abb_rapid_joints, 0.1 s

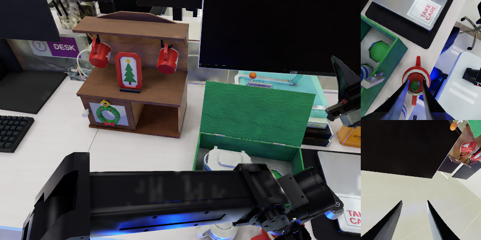R joints -3 62 47 29 -28 163, 370 -241 387, 88 42 20, -33 86 -38, 46. L joints -69 126 105 -41 -2 -6, 202 -194 77, 21 -42 -88, -89 -46 0, 30. Camera -17 -6 607, 68 8 -72, 12 -99 0
T_ROB_R: MoveAbsJ [-2.9,62.1,47.0,28.5,-28.1,162.8], vmax, fine, tool0;
T_ROB_R: g_MoveTo 46.3;
T_ROB_L: MoveAbsJ [-69.1,126.1,104.8,-40.9,-2.4,-5.5], vmax, fine, tool0;
T_ROB_L: g_MoveTo 30.3;

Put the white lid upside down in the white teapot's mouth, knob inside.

T_ROB_R: g_MoveTo 47.2;
T_ROB_L: MoveAbsJ [-69.1,125.7,106.4,-42.9,-2.5,-5.6], vmax, fine, tool0;
T_ROB_L: g_MoveTo 30.8;
